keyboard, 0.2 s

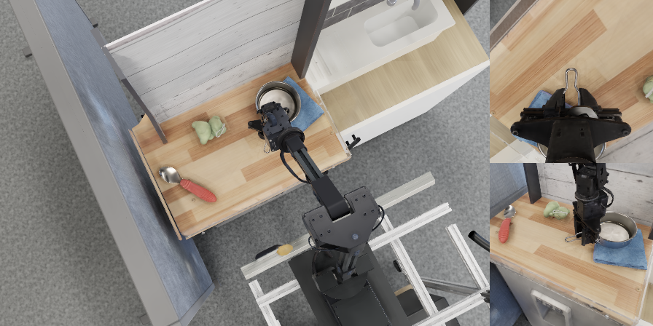R 52 1020 232, 0 100 1, -97 0 23, 22. Camera 1053, 0 99 17, 100 0 0

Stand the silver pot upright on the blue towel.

> z16
